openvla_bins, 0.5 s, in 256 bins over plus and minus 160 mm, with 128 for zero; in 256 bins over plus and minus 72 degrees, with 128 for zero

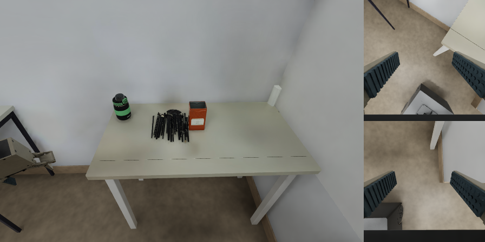R 425 537 660, 2 42 91, 100 0 -2, 76. L -405 146 472, -25 46 85, 82 -37 44, 75. Base. Head 0 40. Camera 632, 1 -76 -65

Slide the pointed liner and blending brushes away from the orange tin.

128 128 128 128 128 128 255 128 128 128 128 128 128 254 141 134 123 128 128
